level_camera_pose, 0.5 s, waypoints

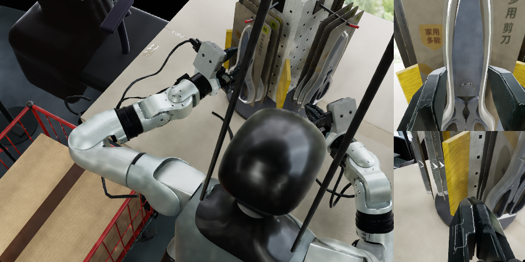R 237 700 479, -42 18 89, 91 2 42, 0. L 93 635 566, 76 -3 65, 65 0 -76, 37. Camera 870, 0 86 52, 100 0 0
R559675370458518589591502542000 L523659392576497565565500424037

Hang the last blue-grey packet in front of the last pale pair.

L524660392574502568568500426000
